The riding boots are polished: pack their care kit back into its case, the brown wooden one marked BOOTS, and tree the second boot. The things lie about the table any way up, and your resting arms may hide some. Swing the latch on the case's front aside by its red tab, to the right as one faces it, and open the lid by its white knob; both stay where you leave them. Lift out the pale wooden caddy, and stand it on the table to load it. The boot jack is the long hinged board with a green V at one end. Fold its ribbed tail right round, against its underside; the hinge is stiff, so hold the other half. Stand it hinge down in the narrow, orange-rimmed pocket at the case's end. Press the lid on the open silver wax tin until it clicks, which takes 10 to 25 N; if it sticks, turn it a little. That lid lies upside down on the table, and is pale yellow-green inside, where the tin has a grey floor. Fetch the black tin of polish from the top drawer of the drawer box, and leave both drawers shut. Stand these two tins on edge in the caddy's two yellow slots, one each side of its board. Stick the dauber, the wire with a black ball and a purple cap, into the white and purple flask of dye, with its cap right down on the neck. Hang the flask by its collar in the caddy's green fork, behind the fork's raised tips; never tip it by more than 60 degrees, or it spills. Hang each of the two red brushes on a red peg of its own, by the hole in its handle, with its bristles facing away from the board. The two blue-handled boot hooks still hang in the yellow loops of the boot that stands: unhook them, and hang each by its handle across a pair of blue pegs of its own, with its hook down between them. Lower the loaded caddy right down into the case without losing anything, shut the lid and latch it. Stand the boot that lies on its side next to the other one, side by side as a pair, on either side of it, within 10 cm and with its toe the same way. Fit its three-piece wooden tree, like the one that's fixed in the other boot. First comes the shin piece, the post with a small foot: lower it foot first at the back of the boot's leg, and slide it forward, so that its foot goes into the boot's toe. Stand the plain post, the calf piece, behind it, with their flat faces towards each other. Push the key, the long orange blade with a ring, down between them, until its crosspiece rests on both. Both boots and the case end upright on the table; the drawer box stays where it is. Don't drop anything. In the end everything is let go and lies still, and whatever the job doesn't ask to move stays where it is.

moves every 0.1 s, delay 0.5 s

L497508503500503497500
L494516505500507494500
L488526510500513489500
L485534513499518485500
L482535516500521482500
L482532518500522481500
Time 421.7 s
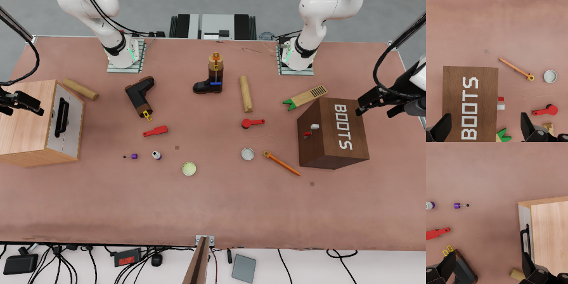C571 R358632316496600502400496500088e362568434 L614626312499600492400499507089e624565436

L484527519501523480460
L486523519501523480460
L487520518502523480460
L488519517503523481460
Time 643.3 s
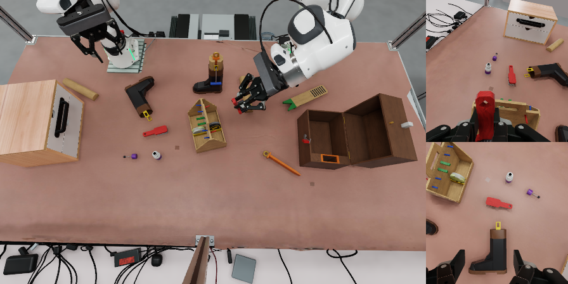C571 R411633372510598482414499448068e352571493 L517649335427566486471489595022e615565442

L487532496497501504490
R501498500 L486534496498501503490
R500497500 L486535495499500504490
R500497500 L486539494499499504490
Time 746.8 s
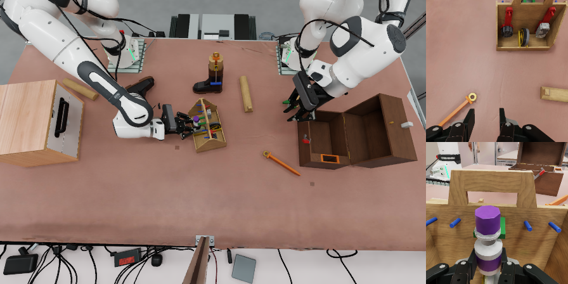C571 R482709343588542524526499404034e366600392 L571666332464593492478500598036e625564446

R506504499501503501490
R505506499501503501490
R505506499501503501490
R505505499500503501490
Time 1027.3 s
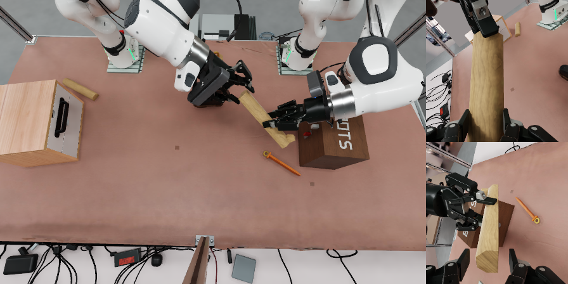C571 R526628330574565486433572480056e388581417 L539640315414552500530549582045e620568427

R502501499
hold
hold
R499499501
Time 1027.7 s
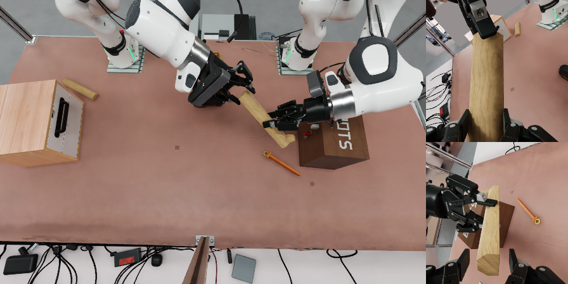C571 R527628329575565485433572480056e389581416 L539640315414552500530549582045e620568427

R499499501
R498499501
R498500501
R498500501
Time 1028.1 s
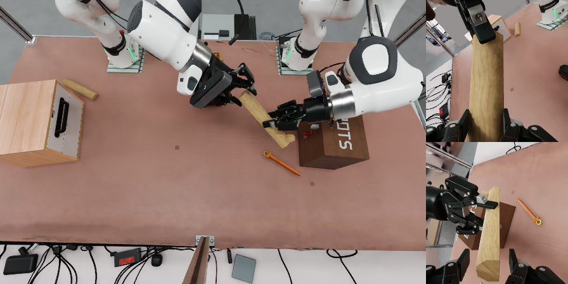C571 R528629328575565486434572480056e390583415 L539640315414552500530549582045e620568427

R498500502
R498500502
R498500501500500500460
R498500501500500500460
R498500502500500500460
R498500501500500500460
R498500501500500500471
R498500502500500500471
R498500502500500500471
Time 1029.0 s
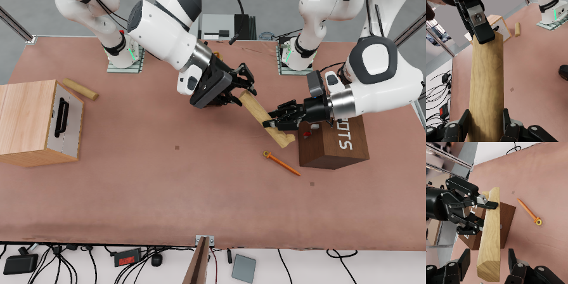C571 R528629328575564486434572480047e390583415 L539640315414552500530549582045e620568427

R498500502
R498500502
R498500502
R498500501
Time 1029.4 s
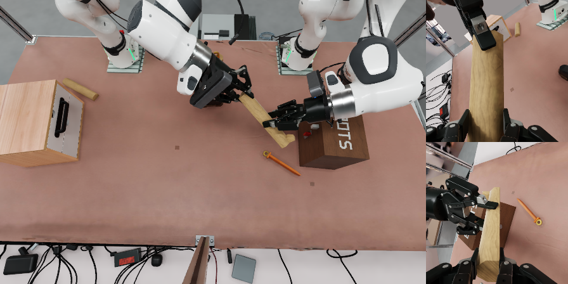C571 R528629328575564486434572480028e390583415 L539640315414552500530549582045e620568427

R498500501
R498500501
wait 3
L501500499500500499520
L502500499500500499520
L502500499500500499520
L502501499500500499514
R503496500
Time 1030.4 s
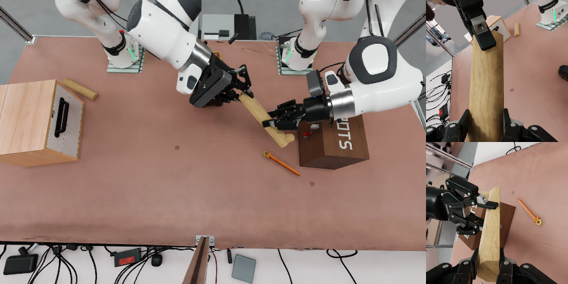C571 R528629328575565485434572480028e389582415 L539640315414552501530549582045e620568427

R504495501 L499502500
R504495501 L499502500
R504496500 L499502500
R503497499 L499502500
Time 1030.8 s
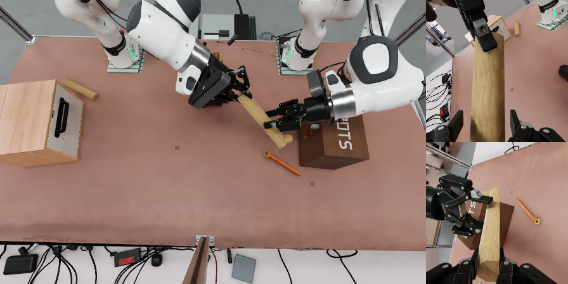C571 R527630328574565485433572481028e389582415 L540640315414552500530549582065e620568427

R503498498 L499502500
R502499498 L499502500
R502499498
R502499498
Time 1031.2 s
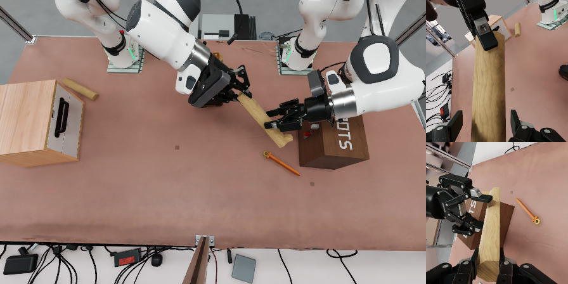C571 R527629329575565485433572480028e389582416 L540640315414552500530549582065e620568427

R502499498
R502500499
R502501499
R502502499
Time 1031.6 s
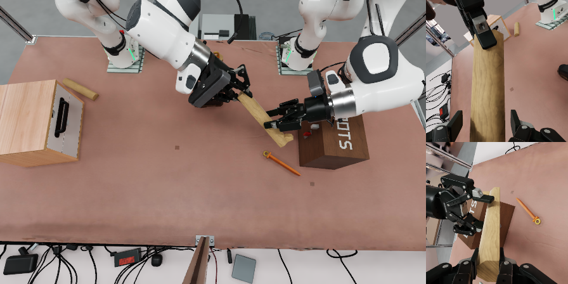C571 R527629329575565486434572480028e389582416 L540640315415552501531549581065e620568427

R502502499
R502502499
R502502499
R502502499
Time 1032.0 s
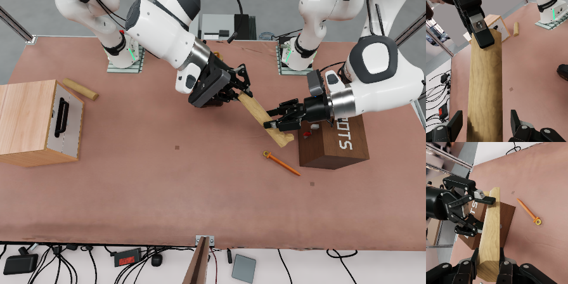C571 R527628329575565485434572480028e389582416 L540640315415552501531549582065e620568427

R502501499
hold
hold
hold
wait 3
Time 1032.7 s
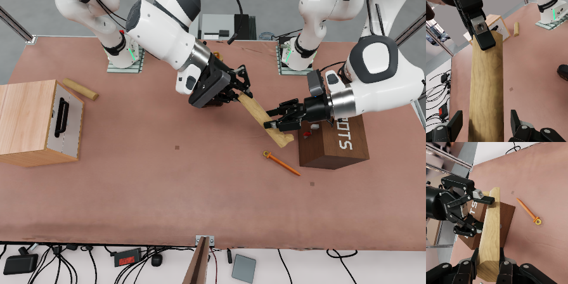C571 R527629328575564486434573480028e389582415 L539640315415552501531549582065e620568427

hold
L510494501
L520488501
L532481501
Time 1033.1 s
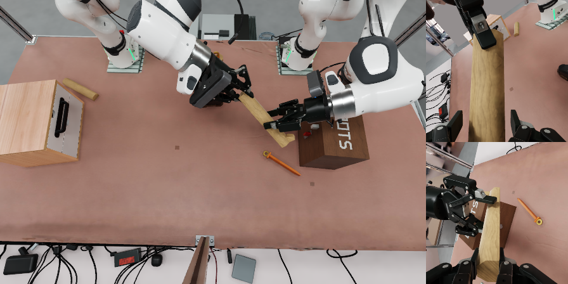C571 R528628328575564486434573480028e389582415 L539640315415552501531549582065e620568427

L540474504
L537474506
R501491505498497501490 L540476510500500500500
R502483509496495503490 L541480513501499498500
R502481509495495503490 L535485514
R501475512492492504490 L538489517501499496500
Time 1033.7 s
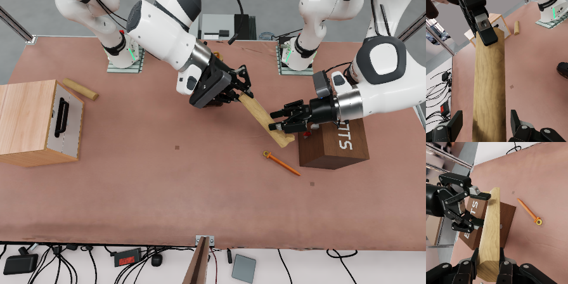C571 R528629328575564486434573480028e389582415 L544638313415553500531549582065e621568427

R500473515490490506490 L541493518501499494500
R498473517489489507490 L542496520502499493500
R498473518488489507490 L545496521502499492500
R498475519488489507490 L547496522502498491500
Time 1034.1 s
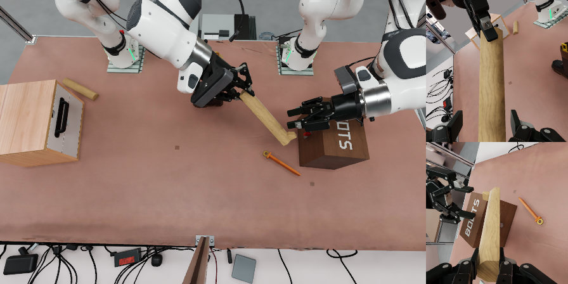C571 R529627330575564487435572477028e390582415 L557633312416554500531548582065e623567429

R498478519488488508490 L548497523502498490500
R497486513491492506490 L533496520501498493500
R497487512491492506490 L532496521501498493500
R497488512490491506490 L534497521502498492500
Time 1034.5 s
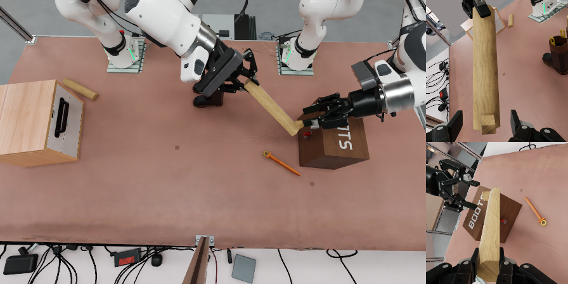C571 R531619334574566490435568465028e391582417 L569632314420560500533545583065e625567432

R497487515488489507490 L541499523502498490500
R497488512491492505490 L531497520502498493500
R497488514491491505490 L533496520501498493500
R496488514490490506490 L535497520501498491500
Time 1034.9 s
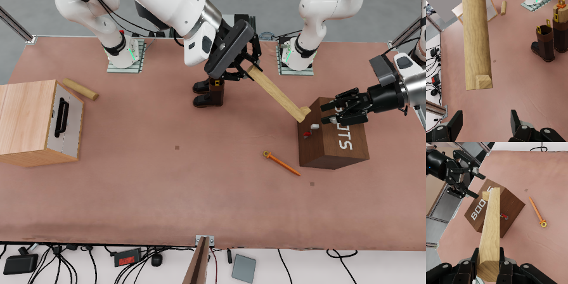C571 R532613339572569492437560451028e391581419 L582632316427568499536540584065e627566435

R496488516488489507490 L541498521502498489500
R497490513491492505490 L530496520501498493500
R497489513491492505490 L531495519501498493500
R496490514490490506490 L534496519501498492500
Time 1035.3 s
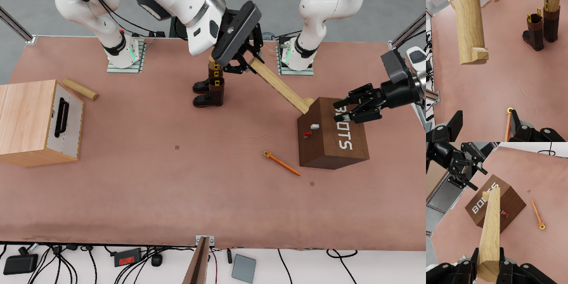C571 R532609343570571493440553440028e392581419 L594633318434575498538535586065e628565438

R495489515489489507490 L541498521502498491500
R496491512491492505490 L529496518501499494500
R496491512491492505490 L530495518501499495500
R496492512490490506490 L533496518501499494500
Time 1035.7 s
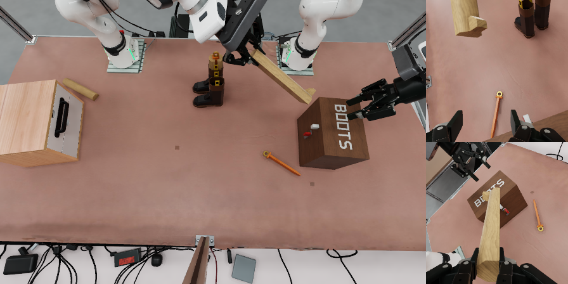C571 R533607347568573495445545429028e393581420 L605634320443582498539530587065e628564441

R495492514489488507490 L540496519501499493500
R496492511491492505490 L529495517501499495500
R497491512490490505490 L530495517500499497500
R496492513489488506490 L532496517500500498500
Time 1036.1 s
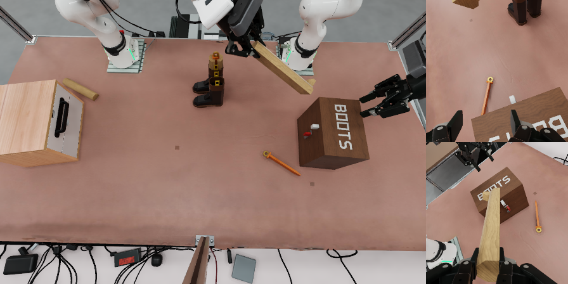C571 R533604351565576495452537421028e394580421 L617634323451587497539525589065e629564443

R495493513489489506490 L529496516
R496491515488487507490 L527496516500502499500
R495491517486484507490 L523496515
R494491519485482509490 L514497512499503500500
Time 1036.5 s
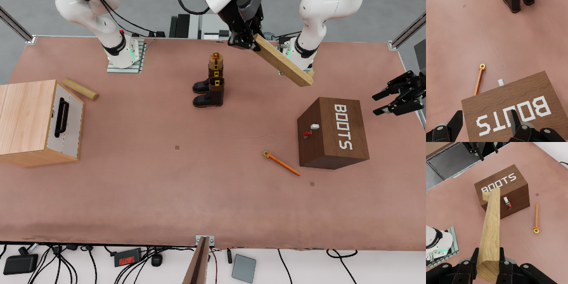C571 R532602355562579496459528413028e395580422 L628635325458591497539521590065e630564444

R494491519484480509490 L506497510499503501500
R493492519484480509490 L500497509499504502500
R494493518484480509490 L497497509499504502500
R493494516484480509490 L497497509499504502500
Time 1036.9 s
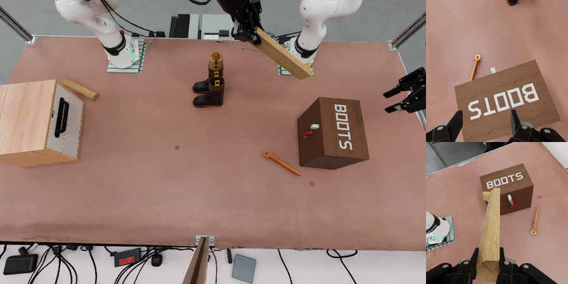C571 R532600358559581496469518407028e395580423 L637635327461592497537519591065e630564444

R492495516484480509490 L497497508499504502500
R492496515485480509490 L497497507499503501500
R491496514485480510490 L496497506
R490497514485479510490 L495497504
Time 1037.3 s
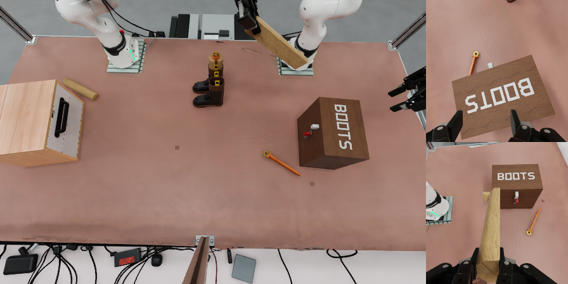C571 R530598366552586496491501400028e397580425 L642634328462592496537519591065e631564445

R490497513485479510490 L495499503
R490498513485479510490 L496501502
R489499512485480510490 L498503501
R488500511485480510490 L499503500
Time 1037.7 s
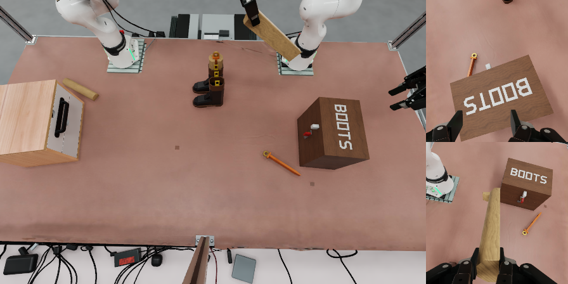C571 R528597371545589494514487402028e399580426 L642634329461592497539519590065e631564445

R487500511485480511490 L500502499
R485501510484479511490 L500500498
R484501510484479512490 L500499497
R483503510484480512490 L500499497
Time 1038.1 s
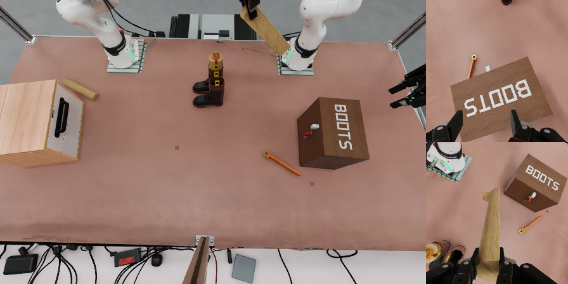C571 R526597376538592491537476410028e400580428 L641633330461592497540520589065e631564446

R481505510484480513490 L500499497
R480508510484480513490 L500500498
R478509509484480514490
R477510508483480514490
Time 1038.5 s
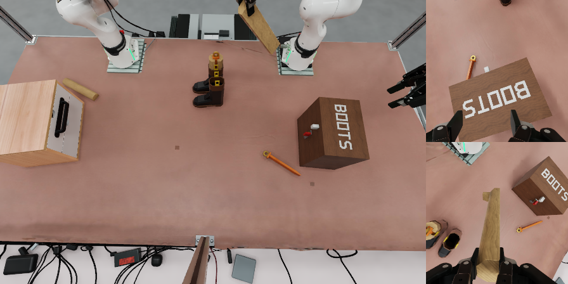C571 R524598380531594488559471425028e401579430 L641634331460592498540519590065e631564446

R476511507483480515490
R475513506483480515490
R474515505484480516490
R472517504484481516490
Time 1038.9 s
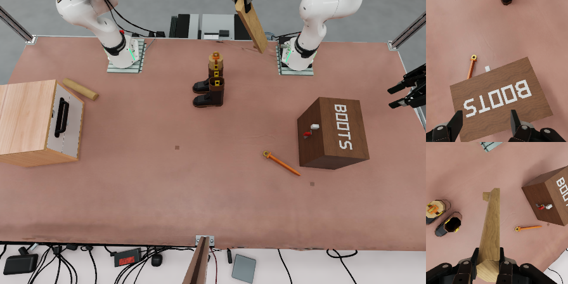C571 R521599383525595483577470443028e400578432 L641634330461592497540520589065e631564446

R472519502484481516490
R471523501484481517490
R471526500483480517490
R474530499485483514490
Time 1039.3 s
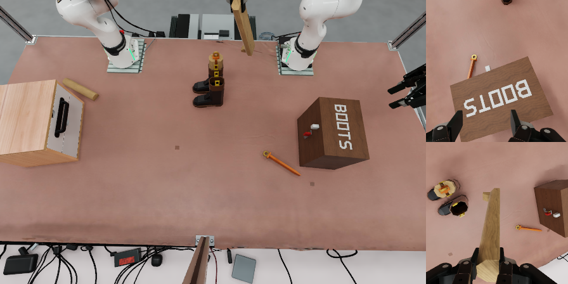C571 R518602386518596477591475466028e398576436 L641634330461592497540520589065e631564446

R478530498487487510490
R480528496488491508490
R482523494489493506490
R484517494490495505490
